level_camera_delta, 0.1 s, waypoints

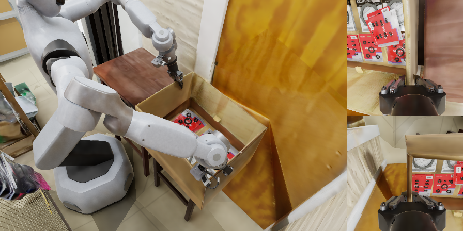R 245 789 414, 38 88 28, -64 4 77, 14. L 75 786 905, 33 94 3, -64 20 74, 22. Camera 846, 4 75 66, 100 -5 0

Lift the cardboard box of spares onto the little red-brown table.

R500487500500500501486 L500486498499500499478
